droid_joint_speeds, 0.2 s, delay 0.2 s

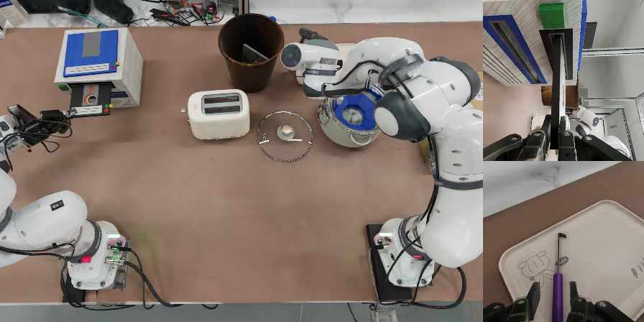R joints 32 45 -7 -90 -60 141 110, 723 -274 74, 55 -38 -74, -55 -83 2, 36. L joints 28 28 20 -135 -79 80 77, 433 622 160, 56 -83 -5, 2 -5 100, 9. Camera -94 17 1061, 35 0 -94, -1 -100 -1

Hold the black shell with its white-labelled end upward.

[0.00, 0.00, 0.00, 0.00, 0.00, 0.00, 0.00, 0.58, -0.01, 0.03, -0.01, 0.07, -0.01, -0.01, -0.03, 1.00]
